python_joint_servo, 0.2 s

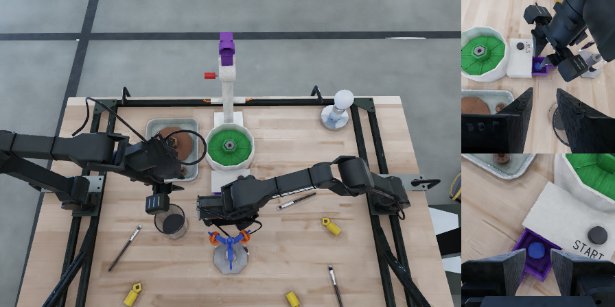R joints 8 134 110 -56 24 -118, 6 31 60, 39 23 -89, 54 -84 2, 30. L joints -1 70 61 -45 -2 -1, 0 144 203, 2 -60 -80, -100 -2 -1, 26. Camera -294 4 1020, 42 1 -91, 0 -100 -1
right.servo_j([0.139, 2.333, 1.912, -0.970, 0.424, -2.052])
right.gripper.move(0.030)
left.servo_j([-0.018, 1.216, 1.064, -0.789, -0.029, -0.019])
left.gripper.move(0.026)

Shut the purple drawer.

right.servo_j([0.143, 2.313, 1.951, -1.021, 0.425, -2.049])
right.gripper.move(0.029)
